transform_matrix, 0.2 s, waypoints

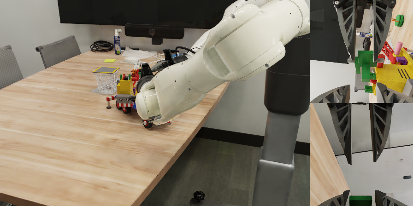R 437 73 206, 50 86 -9, 17 0 98, 17. L 433 135 210, 49 -87 -8, -17 0 -99, 22. Camera 47 1043 529, 33 -86 -38, -93 -36 -1
right matrix: -0.848 0.174 0.501 0.437 0.509 0.000 0.861 0.073 0.150 0.985 -0.089 0.206; gripper: 0.017
left matrix: -0.855 -0.169 0.490 0.433 -0.497 -0.005 -0.868 0.135 0.149 -0.986 -0.080 0.210; gripper: 0.022

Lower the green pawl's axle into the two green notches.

right matrix: -0.849 0.170 0.500 0.437 0.507 -0.003 0.862 0.075 0.148 0.985 -0.084 0.208; gripper: 0.004
left matrix: -0.855 -0.168 0.491 0.434 -0.498 0.000 -0.867 0.135 0.145 -0.986 -0.084 0.208
